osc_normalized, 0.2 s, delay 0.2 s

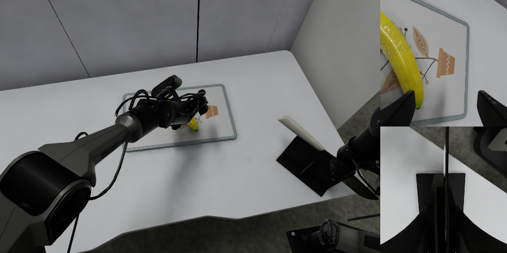R 161 -396 96, -7 -5 -100, -56 83 0, 20. L 399 -59 108, 44 -52 -73, 3 -80 59, 67. Camera 14 22 700, 49 -9 -87, -17 -98 0

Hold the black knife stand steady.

[0.000, 0.000, 0.000, 0.000, 0.000, 0.000, 0.99, -0.083, -0.155, -0.044, -0.121, -0.040, 0.055, -0.36]
